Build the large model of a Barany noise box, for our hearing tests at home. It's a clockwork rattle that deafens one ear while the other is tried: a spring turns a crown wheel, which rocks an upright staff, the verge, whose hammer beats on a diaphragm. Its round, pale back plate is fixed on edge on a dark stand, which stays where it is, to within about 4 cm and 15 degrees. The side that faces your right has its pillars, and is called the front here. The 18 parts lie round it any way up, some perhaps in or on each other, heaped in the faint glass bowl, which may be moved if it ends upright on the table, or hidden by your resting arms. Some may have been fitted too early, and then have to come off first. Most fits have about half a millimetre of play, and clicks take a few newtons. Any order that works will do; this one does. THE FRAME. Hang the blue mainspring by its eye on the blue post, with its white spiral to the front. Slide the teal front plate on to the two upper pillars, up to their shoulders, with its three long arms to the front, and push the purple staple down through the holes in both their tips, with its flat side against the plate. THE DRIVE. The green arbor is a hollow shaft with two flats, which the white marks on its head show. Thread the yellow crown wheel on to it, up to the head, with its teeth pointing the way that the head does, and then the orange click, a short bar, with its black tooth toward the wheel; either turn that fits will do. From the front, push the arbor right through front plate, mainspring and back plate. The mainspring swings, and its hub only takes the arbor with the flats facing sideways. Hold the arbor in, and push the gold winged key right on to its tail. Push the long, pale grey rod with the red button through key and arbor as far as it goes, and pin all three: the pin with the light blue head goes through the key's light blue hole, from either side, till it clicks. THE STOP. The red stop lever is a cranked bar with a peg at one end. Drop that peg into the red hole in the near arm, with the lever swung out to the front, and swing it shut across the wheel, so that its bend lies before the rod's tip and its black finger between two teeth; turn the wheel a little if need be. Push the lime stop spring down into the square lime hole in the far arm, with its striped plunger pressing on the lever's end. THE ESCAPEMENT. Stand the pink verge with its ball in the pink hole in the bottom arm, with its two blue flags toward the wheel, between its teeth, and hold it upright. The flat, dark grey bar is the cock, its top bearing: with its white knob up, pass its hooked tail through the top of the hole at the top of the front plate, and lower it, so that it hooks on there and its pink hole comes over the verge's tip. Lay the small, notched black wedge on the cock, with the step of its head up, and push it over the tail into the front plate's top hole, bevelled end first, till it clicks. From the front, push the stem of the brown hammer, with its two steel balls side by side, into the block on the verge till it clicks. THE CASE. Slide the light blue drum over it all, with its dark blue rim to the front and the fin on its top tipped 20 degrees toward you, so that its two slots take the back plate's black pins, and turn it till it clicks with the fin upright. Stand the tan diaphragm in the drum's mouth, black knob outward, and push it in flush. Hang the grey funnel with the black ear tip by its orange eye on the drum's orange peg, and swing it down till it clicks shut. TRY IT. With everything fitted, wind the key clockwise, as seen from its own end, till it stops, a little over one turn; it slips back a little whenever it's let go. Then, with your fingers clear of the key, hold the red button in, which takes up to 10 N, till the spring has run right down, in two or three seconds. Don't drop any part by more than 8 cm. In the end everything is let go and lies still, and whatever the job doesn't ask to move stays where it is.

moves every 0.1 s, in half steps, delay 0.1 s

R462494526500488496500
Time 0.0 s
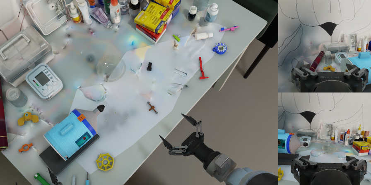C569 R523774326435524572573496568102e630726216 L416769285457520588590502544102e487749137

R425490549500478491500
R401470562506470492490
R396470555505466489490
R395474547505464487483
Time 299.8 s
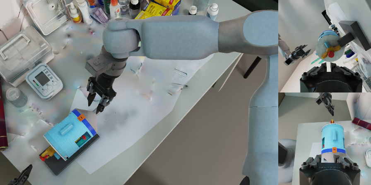C569 R463757332464586464431501573034e573666347 L410786292559489580458581542017e410736177

L469462473501500503527
L491486491502500501509
L504498500
hold
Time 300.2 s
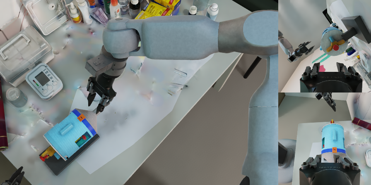C569 R463757332464586464431501573034e573666347 L406780289559489580458580542049e409732174

L497498496
L497498496
L497500496
hold
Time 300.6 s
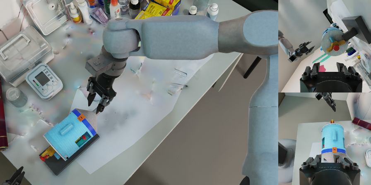C569 R463757332464586464431501573034e573666347 L406780289559488580458580543049e409732174

hold
hold
hold
hold
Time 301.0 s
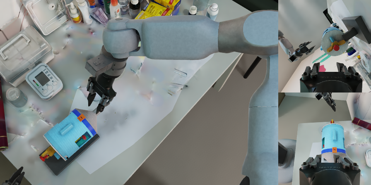C569 R463757332464586464431501573034e573666347 L406780288559488580458580542049e409732174

hold
hold
hold
hold
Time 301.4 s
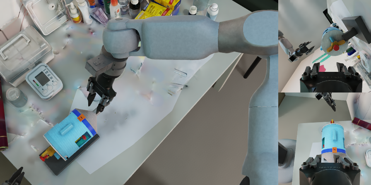C569 R463757332464586464431501573034e573666347 L405780288559488580458580542049e409732174

done
